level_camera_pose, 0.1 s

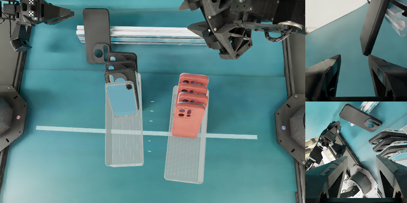R 62 426 285, -46 75 48, 48 66 -58, 34. L -261 670 460, 100 6 -7, -2 90 43, 33. Camera 790, -2 96 28, 100 2 0
R515606321454575548548566442034 L435667365600506493498590543033

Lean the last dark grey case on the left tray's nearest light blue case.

R514604322452573549547568444034 L434669366600505493499591542034
